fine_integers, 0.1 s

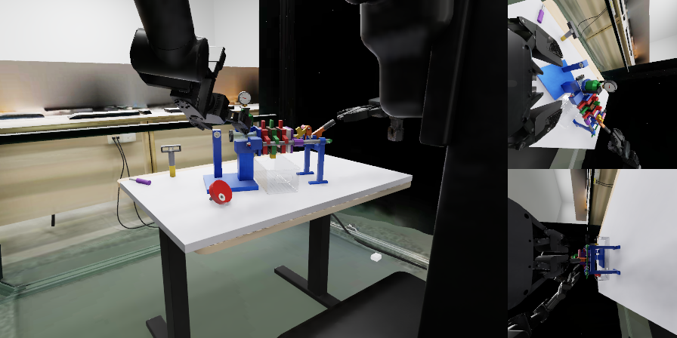R 306 -159 193, 38 90 -22, -92 39 -1, 7. L 353 245 176, 53 -66 -53, -80 -60 -5, 82. Camera -407 690 313, 79 -55 -26, -57 -82 0
30606,-15880,19335,-10419,15475,8221,722,35293,24494,17650,21722,-11283,12412,8240

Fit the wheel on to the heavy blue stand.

29387,-13579,16289,-10173,15195,8565,652,34199,24764,16425,22789,-10550,12742,8193
